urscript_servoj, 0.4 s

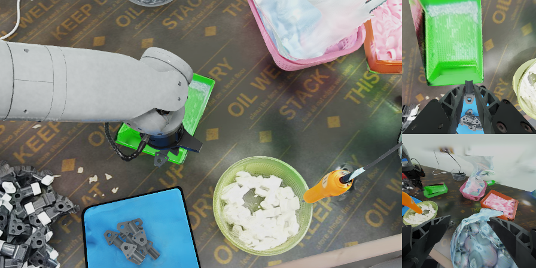R joints -146 -45 171 -101 33 26 79, 257 -508 298, 71 40 -58, 51 -86 3, 79. L joints 159 77 -138 -102 -162 32 44, 357 26 98, 5 2 -100, -51 -86 -4, 15. Camera 92 -20 824, 37 -3 -93, -9 -100 0
servoj([-2.5555, -0.7798, 2.9822, -1.7598, 0.5829, 0.4505, 1.3848]) # right
rq_move(0) # right
servoj([2.7700, 1.3355, -2.4030, -1.7733, -2.8268, 0.5522, 0.7630]) # left
rq_move(207) # left

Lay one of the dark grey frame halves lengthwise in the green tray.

servoj([2.8906, 1.4141, -2.4091, -1.5030, -2.8016, 0.6369, 0.6940]) # left
rq_move(255) # left
